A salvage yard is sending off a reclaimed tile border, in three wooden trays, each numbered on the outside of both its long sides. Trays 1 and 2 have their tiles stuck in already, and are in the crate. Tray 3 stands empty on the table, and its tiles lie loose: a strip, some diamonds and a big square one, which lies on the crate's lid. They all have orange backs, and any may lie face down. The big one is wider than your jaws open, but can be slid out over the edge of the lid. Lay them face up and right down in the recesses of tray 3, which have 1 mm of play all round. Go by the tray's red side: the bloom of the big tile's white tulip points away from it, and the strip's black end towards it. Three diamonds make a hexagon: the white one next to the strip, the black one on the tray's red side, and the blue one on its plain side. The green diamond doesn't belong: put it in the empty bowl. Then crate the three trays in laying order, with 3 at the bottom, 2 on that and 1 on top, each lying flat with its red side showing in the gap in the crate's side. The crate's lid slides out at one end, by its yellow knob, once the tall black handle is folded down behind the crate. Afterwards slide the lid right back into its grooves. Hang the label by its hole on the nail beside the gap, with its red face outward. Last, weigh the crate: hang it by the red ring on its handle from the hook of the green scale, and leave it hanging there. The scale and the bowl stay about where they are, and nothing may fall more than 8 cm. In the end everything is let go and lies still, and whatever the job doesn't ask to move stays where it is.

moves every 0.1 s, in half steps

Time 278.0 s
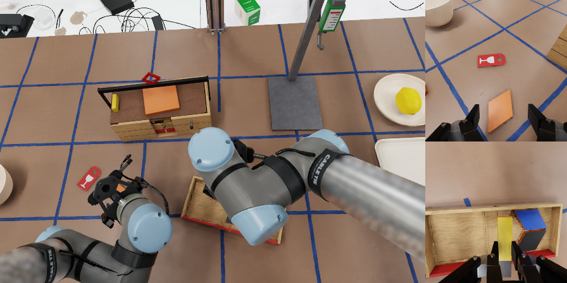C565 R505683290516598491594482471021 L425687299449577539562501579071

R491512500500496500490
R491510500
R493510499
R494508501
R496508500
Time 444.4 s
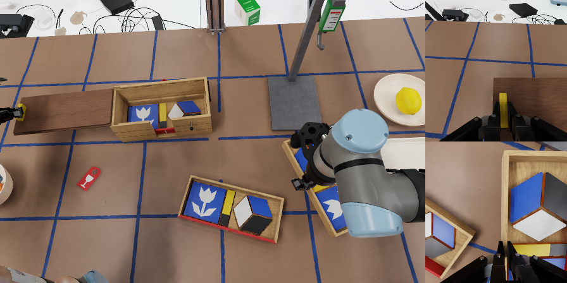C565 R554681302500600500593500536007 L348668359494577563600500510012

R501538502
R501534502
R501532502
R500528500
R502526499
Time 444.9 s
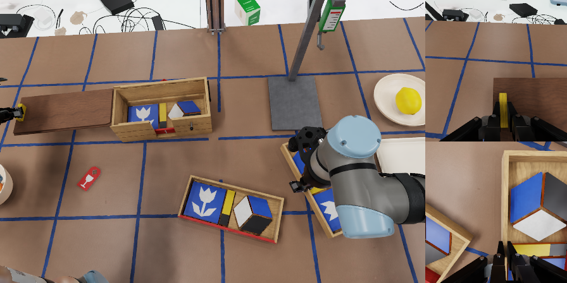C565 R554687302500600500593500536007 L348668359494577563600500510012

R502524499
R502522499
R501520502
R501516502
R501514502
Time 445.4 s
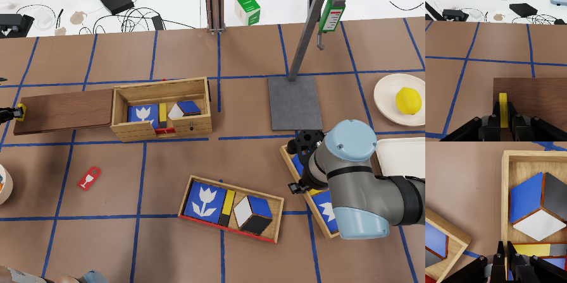C565 R554690302500600500593500536007 L348668359494577563600500510012

R500510500
R500510500
R500510500
R500508500
R500508500
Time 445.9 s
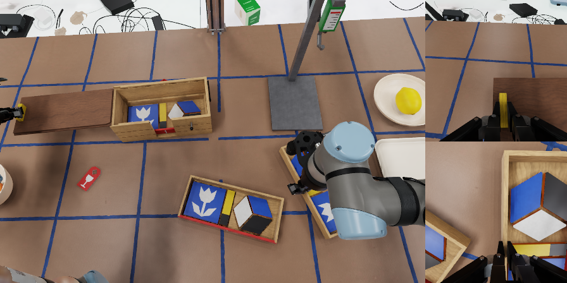C565 R554692302500600500593500536007 L348668359494577563600500510012

R500508500
R500508500
R500508500
R500508500
R500508500
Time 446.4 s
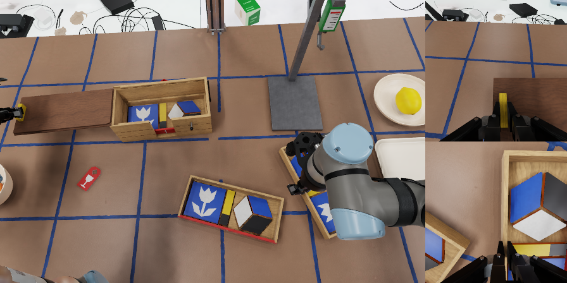C565 R554693302500600500593500536007 L348668359494577563600500510012

R500508500
R502508499
R502506499
R502506499
R502506499
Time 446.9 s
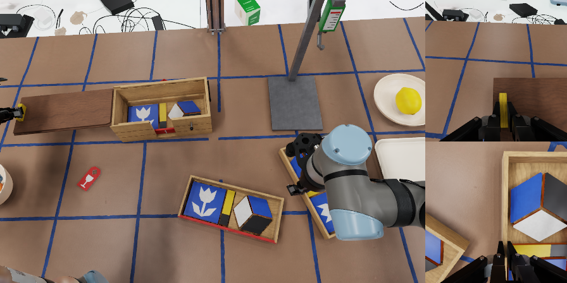C565 R554694302500600500593500536007 L348668359494577563600500510012

R500504500
hold
hold
hold
hold
R500500500500502500514
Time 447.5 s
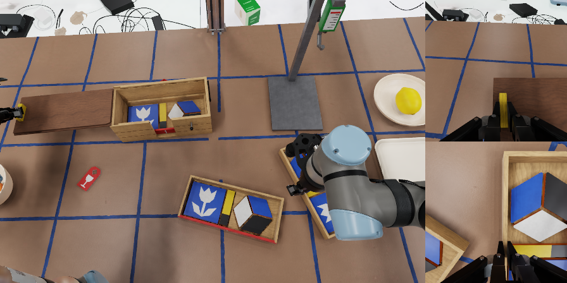C565 R554695302500600500593500536007 L348668359494577563600500510012

R500500500500502500514
R500500500500502500514
R500500500500500500514
R502500499500500500506
hold
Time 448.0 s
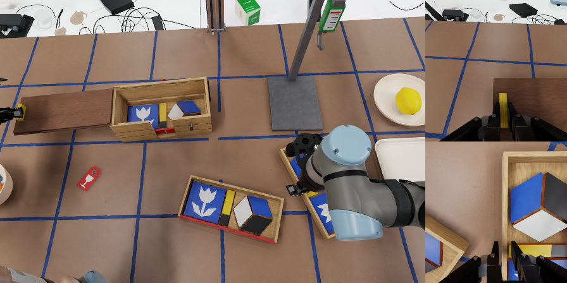C565 R554695302500600500594500535021 L348668359494577563600500510012

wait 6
R498488501
R498476501
R498464501
R499456503
R498452501
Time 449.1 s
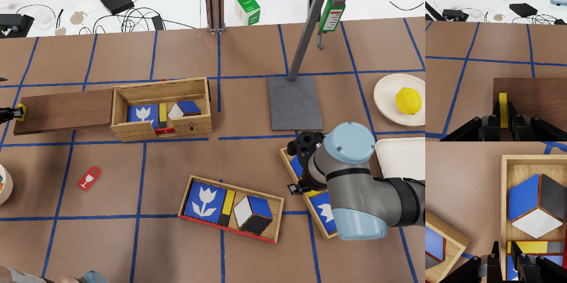C565 R554691302500600500594500535020 L348668359494577563600500510012

R498450501
R498454501
R488462507500496500506
R478468510500492500506
R469474515500488500506
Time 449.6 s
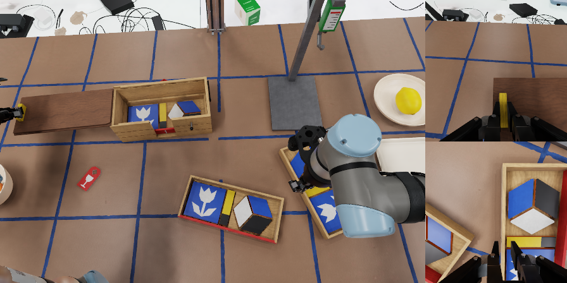C565 R553685302500600500593500536023 L348668359494577563600500510012

R462478518500486500506
R459480520500484500500
R457482521498484501500
R459484520497486499500
R459486520499486498500
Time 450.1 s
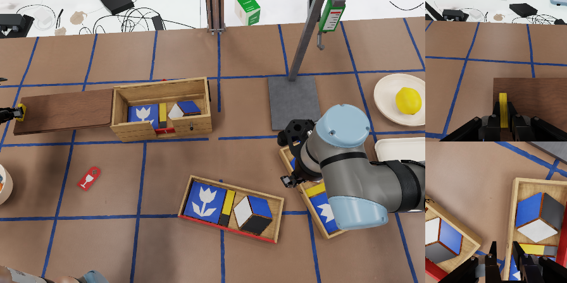C565 R547682305500600500590500543026 L348668359494577563600500510012

R456488519500484500500
R456490519500484500500
R456492519500484500500
R455492522500484500500
R455492522500484500500
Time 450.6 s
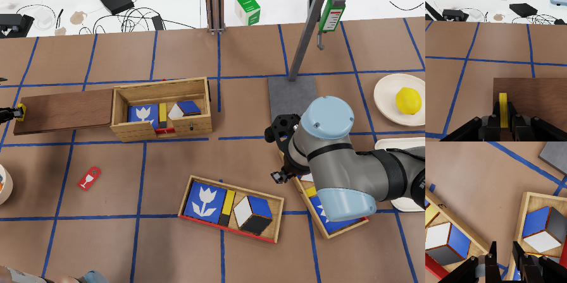C565 R541680308500600500586500550026 L348668359494577563600500510012

R455492522500484500500
R455492522500484500500
R464494517500486500500
R463494516499486498500
R461494517499486498500
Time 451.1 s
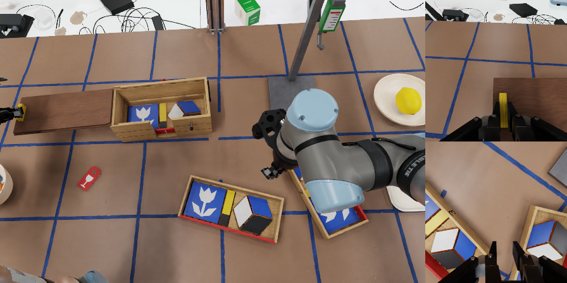C565 R535679311500600500582500557026 L348668359494577563600500510012

R459494518499486498500
R459494520500484500500
R457494521498484501500
R455492522498484501500
R454492520498484501500
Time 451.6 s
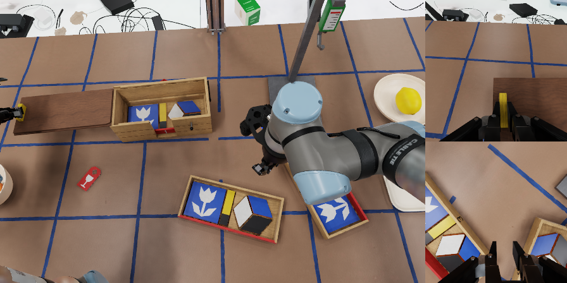C565 R530678314500600500578500563026 L348668359494577563600500510012

R452492521500484500500
R463494516500486500500
R463494516500486500500
R464494517500486500500
R460494519499486498500
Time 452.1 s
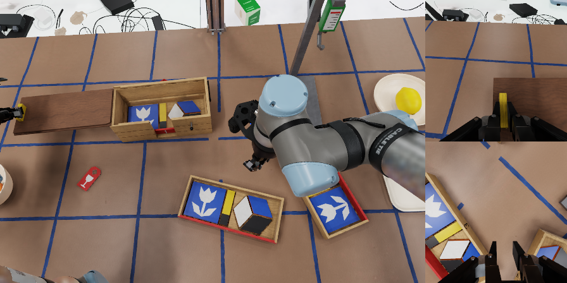C565 R523676317500600500573500569026 L348668359494577563600500510012

R457494521499484498500
R455494522499484498500
R454494520500484500500
R454494520500484500500
R454492520500484500500
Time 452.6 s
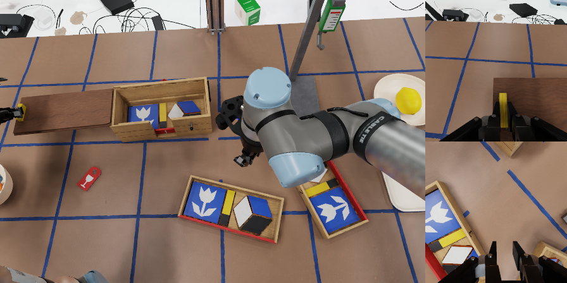C565 R517675320500600500567500574026 L348668359494577563600500510012

R465494515500488500500
R463494516500486500500
R464494517500486500500
R460494519500486500500
R457494521500484500500
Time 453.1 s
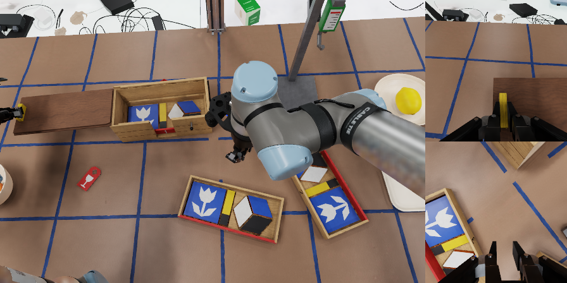C565 R512674323500600500561500579026 L348668359494577563600500510012

R454494520499484498500
R454494520497484499500
R454494520497484499500
R454494520500484500500
R463494516500486500500
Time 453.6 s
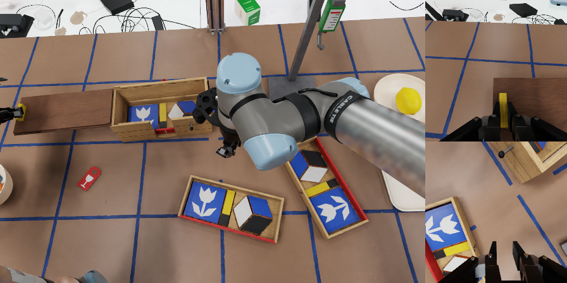C565 R506673326500600500555500583026 L348668359494577563600500510012

R463494516500486500500
R463494516500486500500
R459494518500486500500
R458494519500484500500
R456494519500484500500
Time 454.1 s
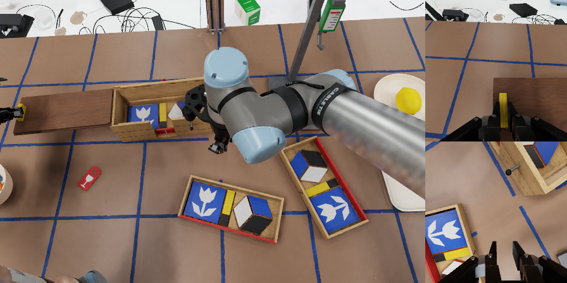C565 R500672329500600500549500587026 L348668359494577563600500510012

R454494520500484500500
R454494520499484498500
R452494521499484498500
R463496516499488498500
R464496517500486500500
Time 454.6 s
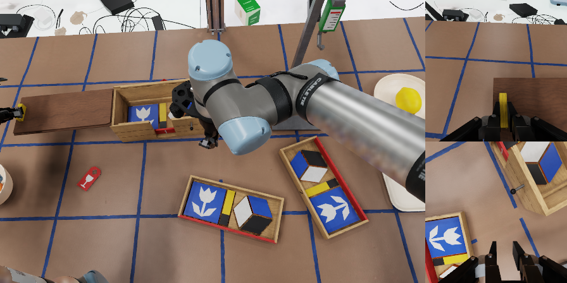C565 R493671332500600500542500591026 L348668359494577563600500510012

R464496517500486500500
R459494518500486500500
R458494519498484501500
R456494519498484501500
R454494520498484501500
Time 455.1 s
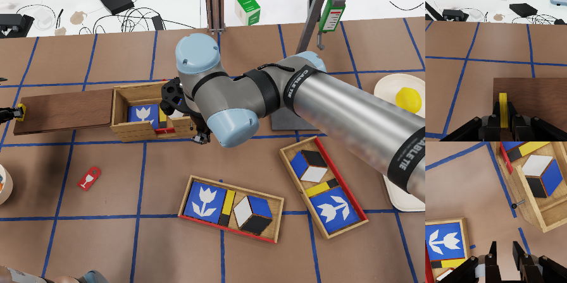C565 R488670335500600500535500594026 L348668359494577563600500510012

R454494520500484500500
R454494520499484498500
R463496516499486498500
R463496516499486498500
R463496516500486500500
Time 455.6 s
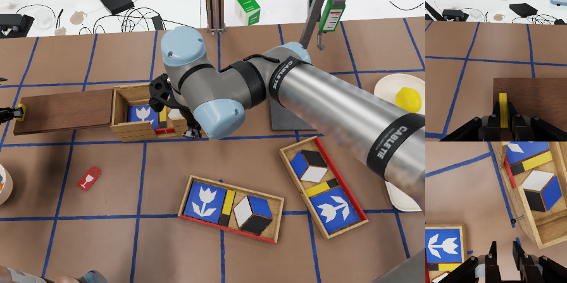C565 R482668338500600500527500596026 L348668359494577563600500510012

R459494518500486500500
R458494519500484500500
R456494519500484500500
R454494520500484500500
R454494520500484500500
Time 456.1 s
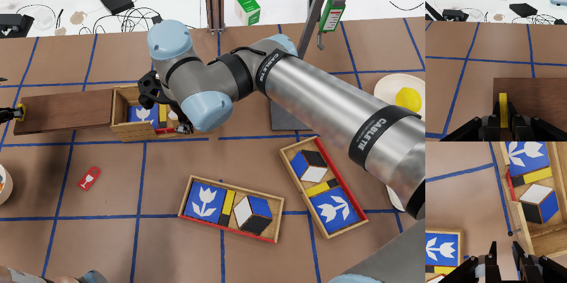C565 R476667341500600500520500598026 L348668359494577563600500510012

R451494520500484500500
R463496516499488498500
R463496516499486498500
R463496516499486498500
R459496518500486500500
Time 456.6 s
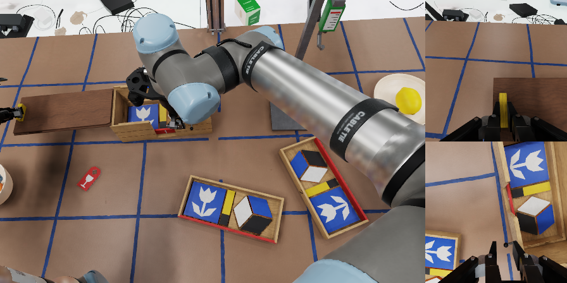C565 R470666344500600500512500599026 L348668359494577563600500510012

R458494519500484500500
R456494519500484500500
R456494519500484500500
R457496517500484500500
R459496516499486498500
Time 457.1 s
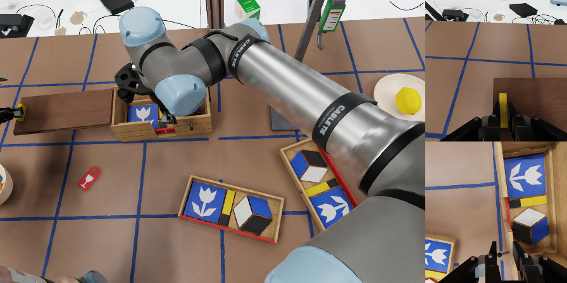C565 R465665347500600500505500600026 L348668359494577563600500510012

R462496514499488498500
R472498511499490498500
R475502509500492500500
R478506510500492500500
R477508508500492500500
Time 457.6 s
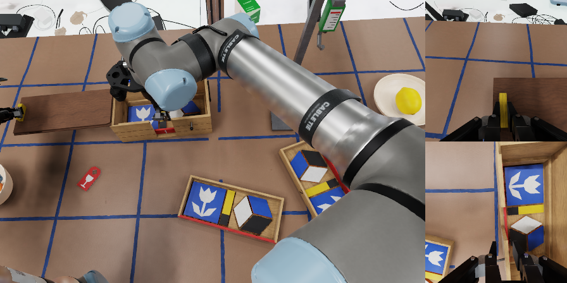C565 R460664349500600500499500600026 L348668359494577563600500510012

R477508508500492500500
R479508507498492501500
R481508506498492501500
R481508506497494499500
R482508505
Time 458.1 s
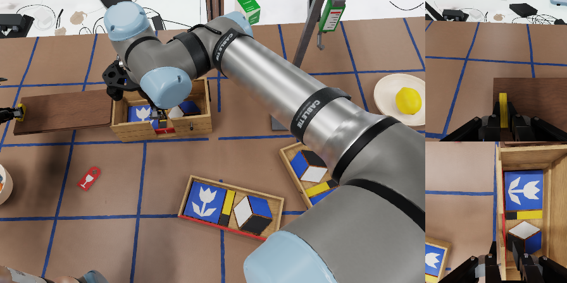C565 R457665350500600500496500600026 L348668359494577563600500510012

R484508504499496498500
R486508503
R489508504500496500500
R489506504
R490506503500496500500
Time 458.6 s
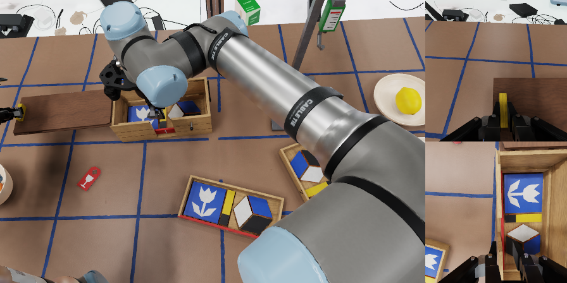C565 R455666351500600500494500600026 L348668359494577563600500510012

R490506503
R489506501
R489506501500496500500
R489506501
R489506501
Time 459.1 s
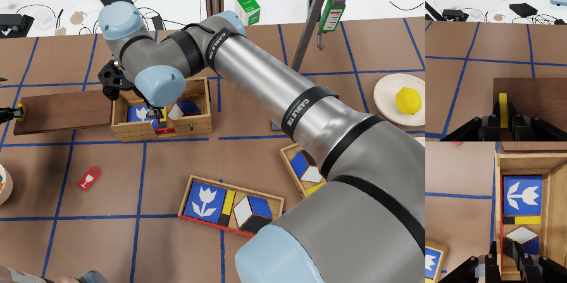C565 R454666352500600500492500600026 L348668359494577563600500510012

R489506501500496500500
R489506501
R489506501
R491506500
R493504499
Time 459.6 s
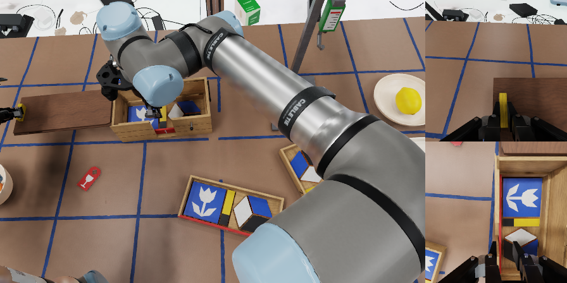C565 R453666352500600500491500600026 L348668359494577563600500510012

R495504498
R497504499
R497504499
hold
hold
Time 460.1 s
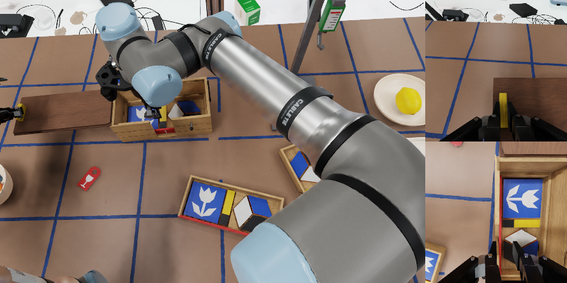C565 R452667352500600500491500600026 L348668359494577563600500510012

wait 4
R500510500
R501522497
R501534497
R500544496
R500546496
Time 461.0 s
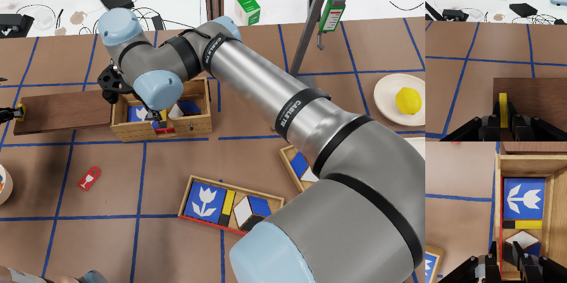C565 R452670352500600500491500600026 L348668359494577563600500510012

R500548496
R501548497
R499550498
R499550498
R500550500
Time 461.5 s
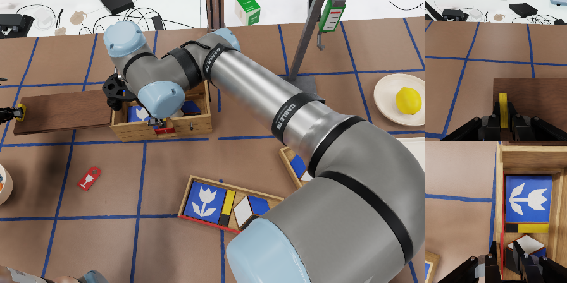C565 R452677352500600500491500600026 L348668359494577563600500510012

R500548500
R500538500
R502534499
R502532499
R502532499
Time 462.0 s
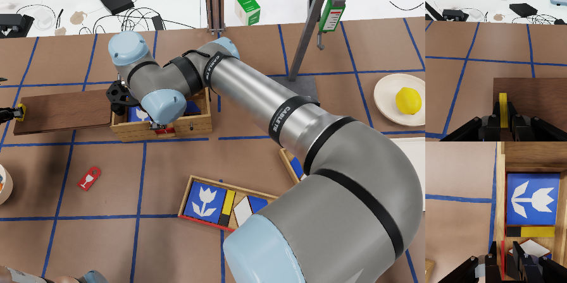C565 R452682352500600500491500600026 L348668359494577563600500510012

R500532500
R500530500
R500528500
R500526500
R502524499
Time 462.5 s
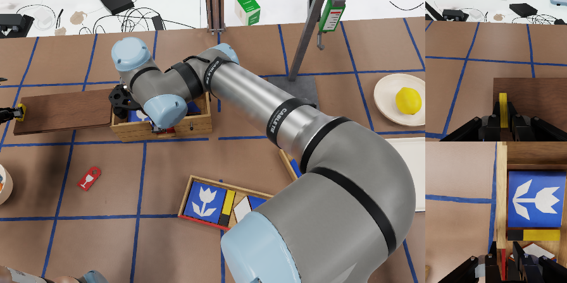C565 R452687352500600500491500600026 L348668359494577563600500510012

R502522499
R502520499
R502516499
R500514500
R500514500
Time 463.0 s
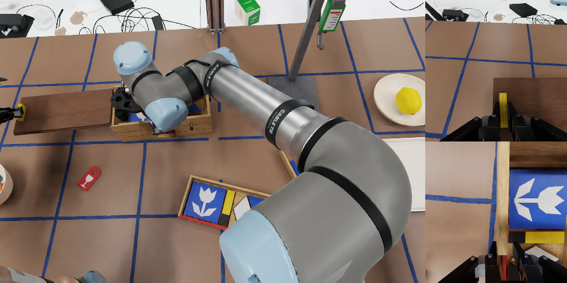C565 R452689352500600500491500600026 L348668359494577563600500510012

R500512500
R500512500
R502512499
R502512499
R502512499
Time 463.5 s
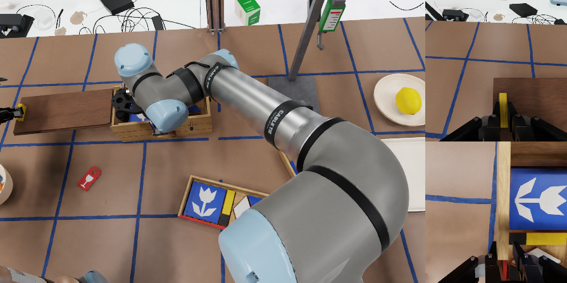C565 R452691352500600500491500600026 L348668359494577563600500510012

R500510500
R501510502
R501510502
R501510502
R500510500
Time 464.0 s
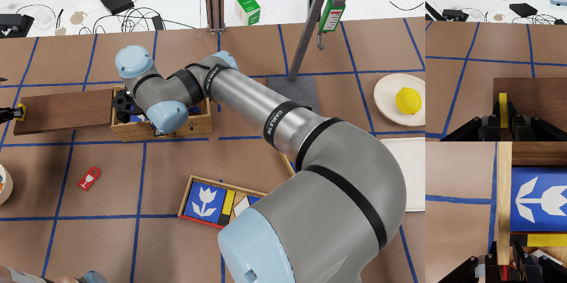C565 R452692352500600500491500600026 L348668359494577563600500510012

R502508499
R502508499
R502508499499500498474
R502506499499500498474
R501504502499500498474
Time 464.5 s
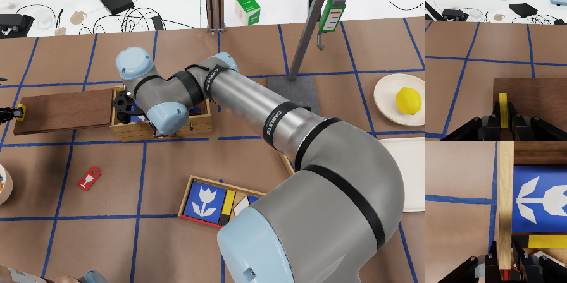C565 R452693351500600500491500600020 L348668359494577563600500510012

hold
R501500502500500500487
R500500500500500500494
R500500500500500500494
R500500500500500500494
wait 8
R500488500
R500476500
R500464500
R500458500
